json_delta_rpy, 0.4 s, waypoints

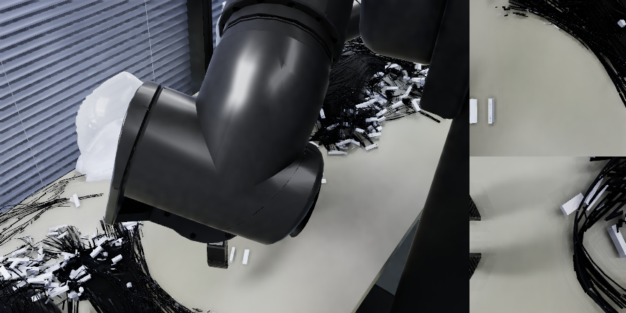R 296 -31 13, 0 0 -100, -100 6 0, 30. L 114 249 80, -1 0 -100, 50 -86 -1, 105. Camera -246 665 707, 49 -60 -63, -77 -63 0

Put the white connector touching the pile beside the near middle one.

{"right": {"position": {"x": 0.4, "y": 0.0, "z": 27.1}, "rotation": {"roll": 0.1, "pitch": 0.0, "yaw": 0.0}, "grip": 0.00}, "left": {"position": {"x": 0.1, "y": 0.1, "z": 0.1}, "rotation": {"roll": 0.0, "pitch": 0.0, "yaw": -0.1}}}
